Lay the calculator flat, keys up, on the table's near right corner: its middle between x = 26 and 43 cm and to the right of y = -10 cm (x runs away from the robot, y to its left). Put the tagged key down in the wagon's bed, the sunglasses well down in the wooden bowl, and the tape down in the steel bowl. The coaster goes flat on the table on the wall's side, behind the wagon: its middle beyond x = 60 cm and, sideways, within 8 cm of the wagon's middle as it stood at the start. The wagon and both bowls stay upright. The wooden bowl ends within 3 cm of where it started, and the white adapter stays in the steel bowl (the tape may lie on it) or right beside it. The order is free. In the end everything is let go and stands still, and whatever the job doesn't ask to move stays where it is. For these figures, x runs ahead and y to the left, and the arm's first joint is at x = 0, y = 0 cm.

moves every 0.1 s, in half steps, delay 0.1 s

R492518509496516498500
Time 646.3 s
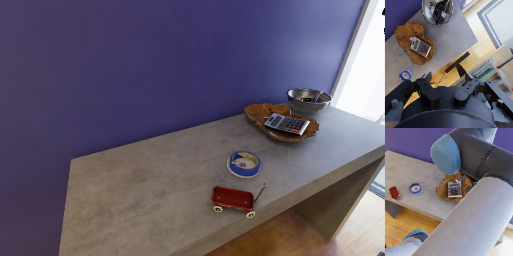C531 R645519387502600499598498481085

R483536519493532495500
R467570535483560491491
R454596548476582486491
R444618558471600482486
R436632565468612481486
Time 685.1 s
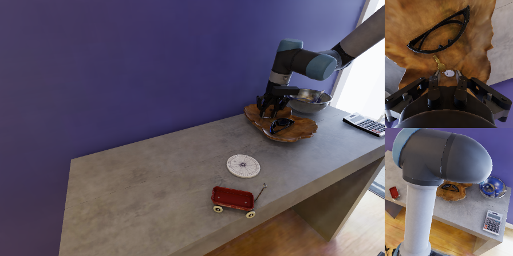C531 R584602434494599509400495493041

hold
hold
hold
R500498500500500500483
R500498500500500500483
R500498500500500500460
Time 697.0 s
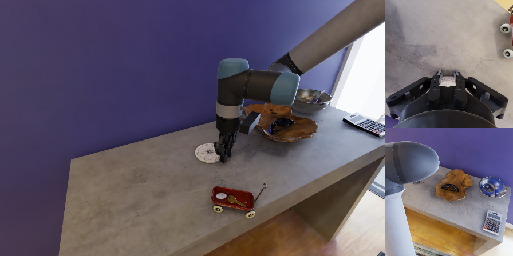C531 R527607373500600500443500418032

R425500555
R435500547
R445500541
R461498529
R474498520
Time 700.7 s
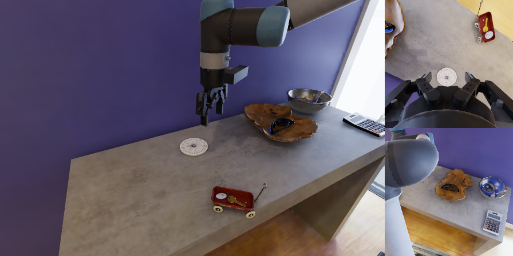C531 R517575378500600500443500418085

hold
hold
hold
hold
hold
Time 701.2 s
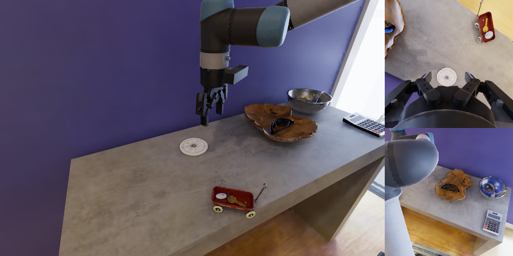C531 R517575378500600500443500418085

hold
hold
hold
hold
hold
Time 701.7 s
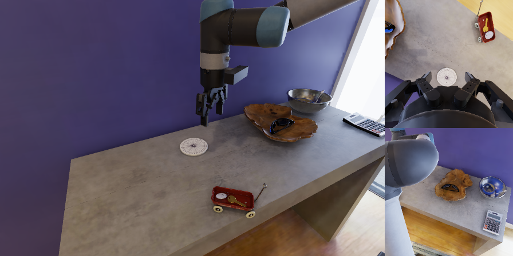C531 R517575378500600500443500418085

done
